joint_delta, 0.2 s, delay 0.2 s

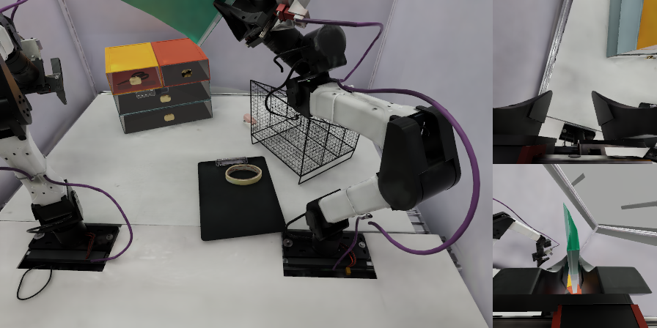R joints 31 56 46 66 -41 -5, 172 -73 503, 3 78 63, 64 -50 59, 18. L joints 28 81 80 -52 7 5, 306 456 213, 57 17 -80, 34 -94 5, 85. Camera -437 -137 637, 76 3 -65, 4 -100 0

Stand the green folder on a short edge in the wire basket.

R343432545417519684482 L500500500499500500501
